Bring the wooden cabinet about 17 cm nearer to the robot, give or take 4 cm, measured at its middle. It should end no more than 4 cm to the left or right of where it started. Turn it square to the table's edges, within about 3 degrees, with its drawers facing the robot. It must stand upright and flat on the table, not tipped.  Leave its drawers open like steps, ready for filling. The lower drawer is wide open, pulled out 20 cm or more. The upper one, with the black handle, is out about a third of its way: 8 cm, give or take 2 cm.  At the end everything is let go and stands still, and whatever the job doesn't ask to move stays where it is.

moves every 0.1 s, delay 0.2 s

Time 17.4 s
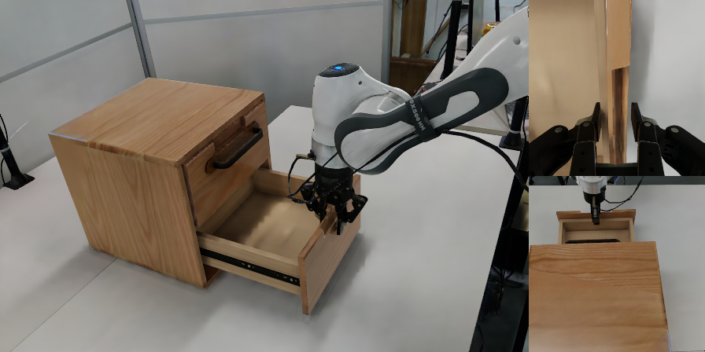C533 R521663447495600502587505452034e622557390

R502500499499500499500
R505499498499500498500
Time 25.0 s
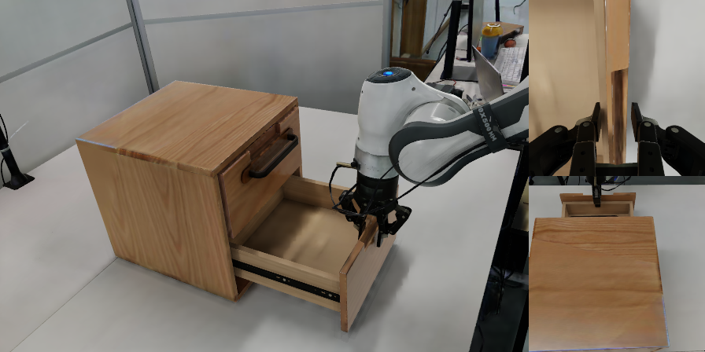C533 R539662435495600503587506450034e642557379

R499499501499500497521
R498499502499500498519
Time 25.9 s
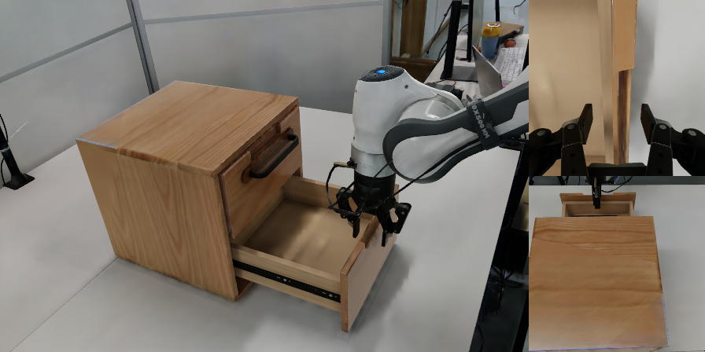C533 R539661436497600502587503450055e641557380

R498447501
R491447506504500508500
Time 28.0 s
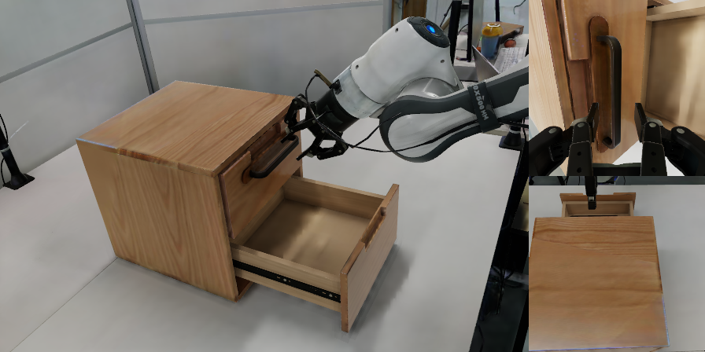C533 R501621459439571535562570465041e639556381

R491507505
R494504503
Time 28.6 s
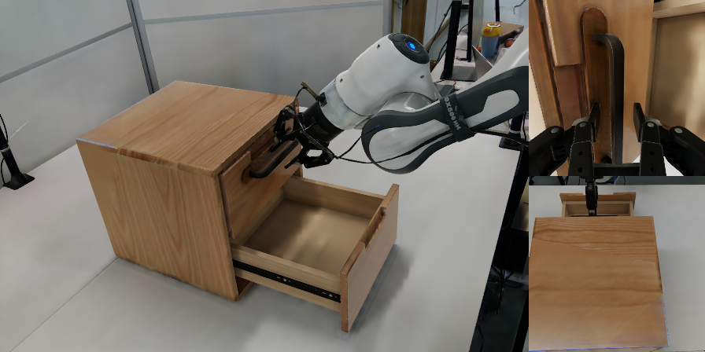C533 R497625462438571535561571465029e633556384

R506500496500500500480
R512499493501500500486
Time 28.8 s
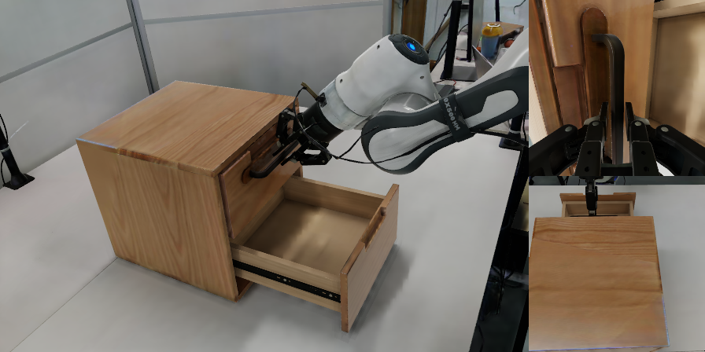C533 R497625462439571535561571465017e633556384

R523499486501500500486
R529499483500500500486
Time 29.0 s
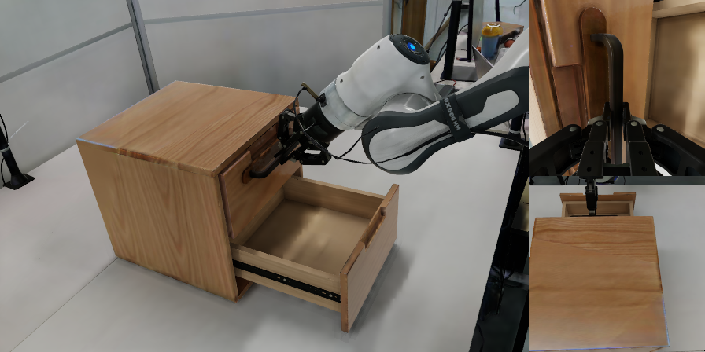C533 R498626462439571535561571465014e634556383

R531499482
R530499482
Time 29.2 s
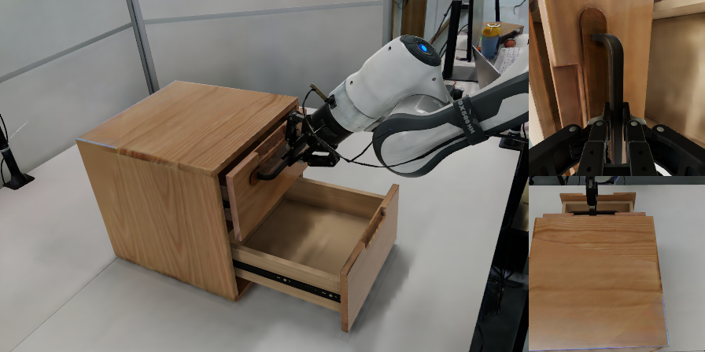C533 R502626459439571535561571465014e638556380

R523499486
R516499490
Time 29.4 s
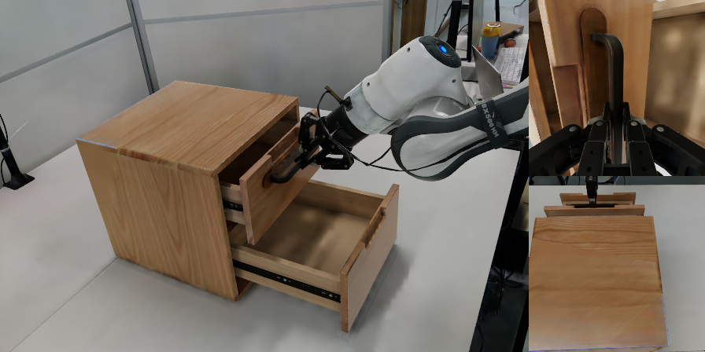C533 R510625455439571535561571465014e646558376

R506499496
R502499499
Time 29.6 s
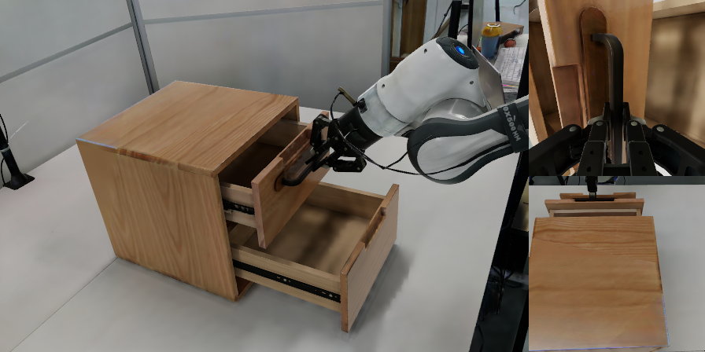C533 R513625453439571535561571465014e649558374

hold
hold
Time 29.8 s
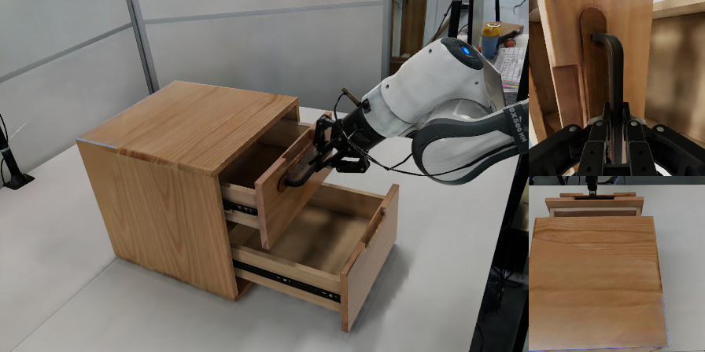C533 R514625452439571535561571465014e650559374

R500499499500500500522
R501499499500500500522
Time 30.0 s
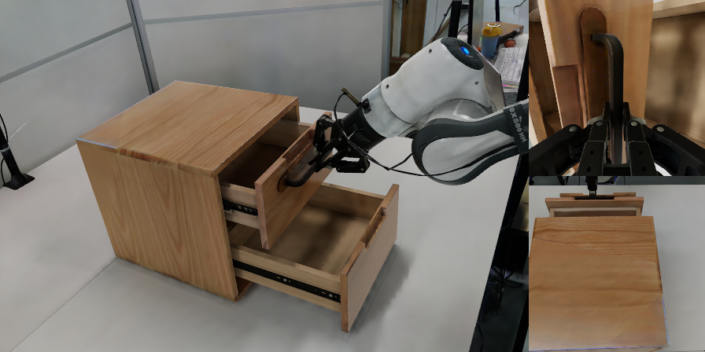C533 R514625452439571535561571465014e650559374

R501498499500500500522
R502499499500500500514
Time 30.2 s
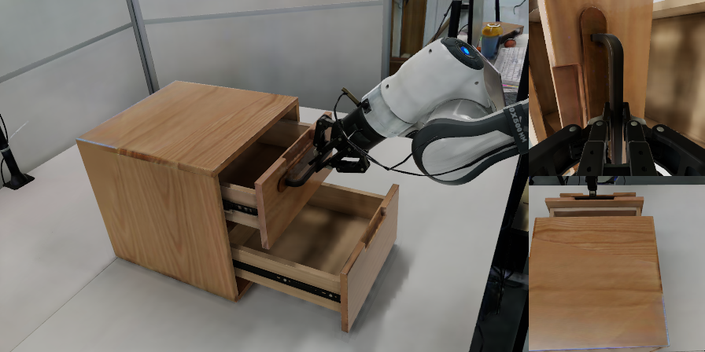C533 R514625452439571535561571465018e651559373

R506494497500500500509
R511489494
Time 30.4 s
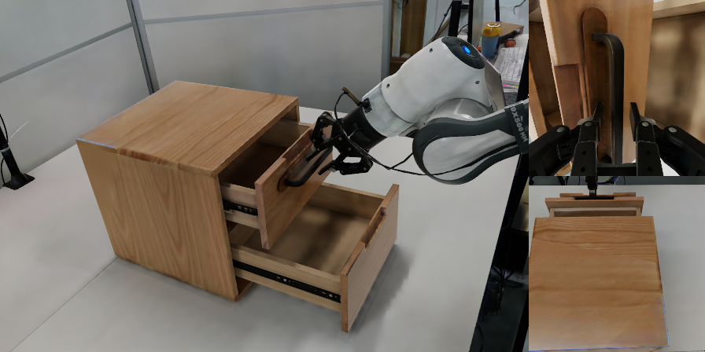C533 R514625452439571535561571465034e651559373

R519479489500500500523
R523475486500500500520
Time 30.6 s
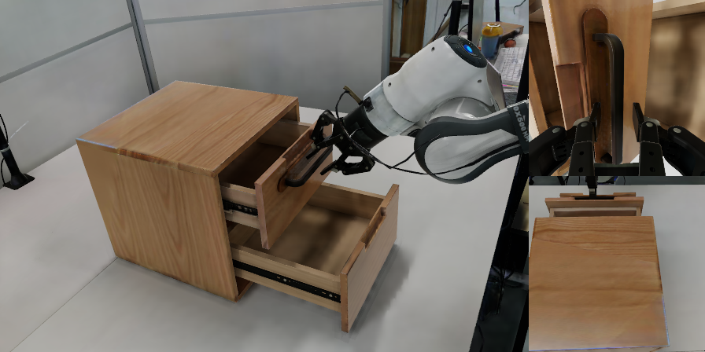C533 R516623451438570535561571465040e654560372

R527471484500500500540
R529470484500500499536
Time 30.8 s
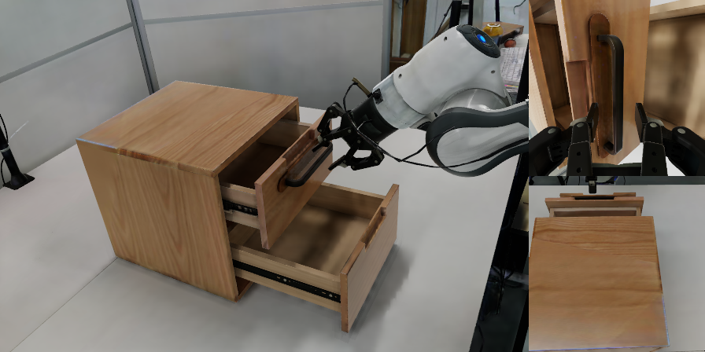C533 R520617448438570535561571465052e660563368

R525475486500500499528
R519480489500500499519
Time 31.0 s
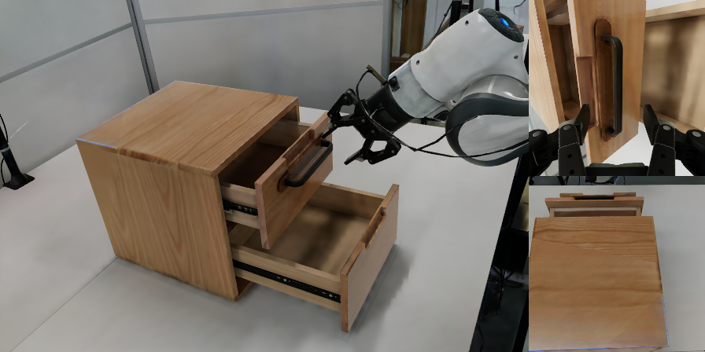C533 R524612446438570535561571465065e665566365

R508491496500500500510
R502497500
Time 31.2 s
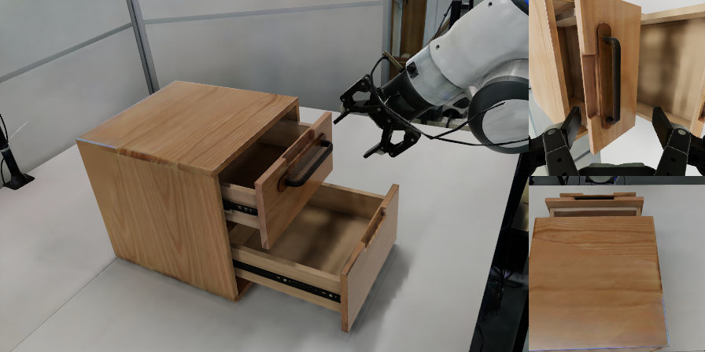C533 R530607443438570535561571465082e671570362

hold
hold
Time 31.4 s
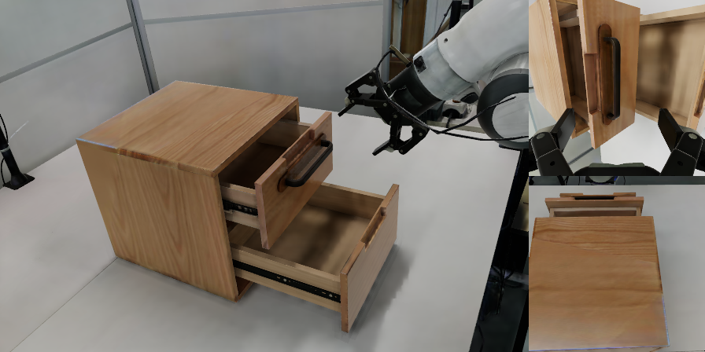C533 R531606442438571535561571465088e673571361

hold
hold
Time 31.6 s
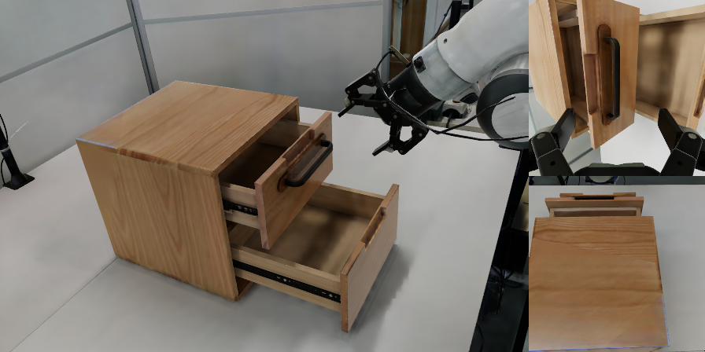C533 R531606442438571535561571465088e672571361

hold
hold
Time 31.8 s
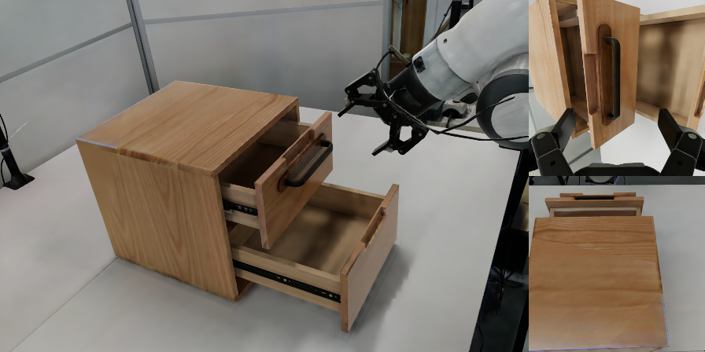C533 R531606442438571535561571465088e672571361

hold
hold
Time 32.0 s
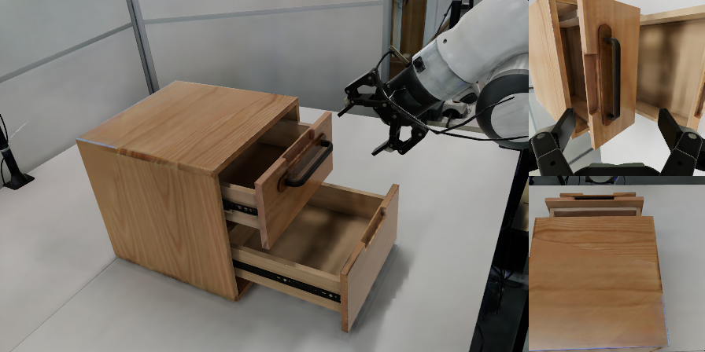C533 R531606442438570535561571465088e672571361

hold
hold
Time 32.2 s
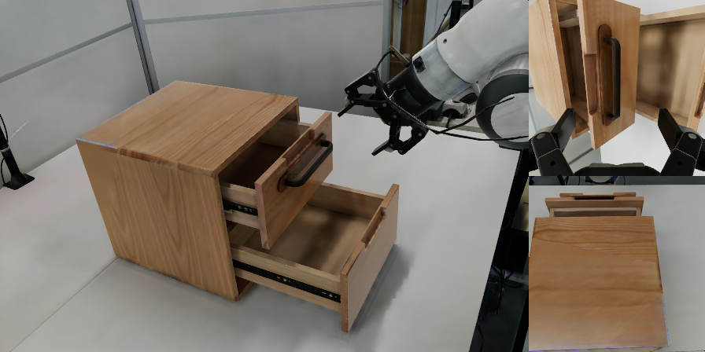C533 R531606442438570535561571465088e672571361

hold
hold
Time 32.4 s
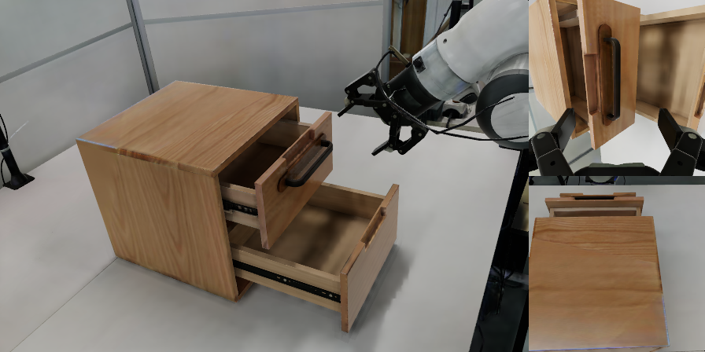C533 R531606442438570535561571465088e672571361

hold
hold
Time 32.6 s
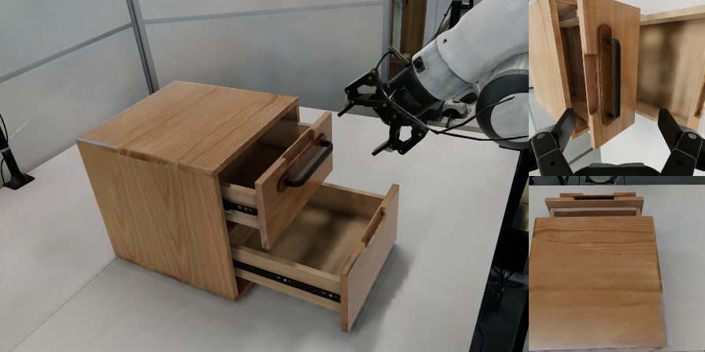C533 R531606442438570535561571465088e672571361

done
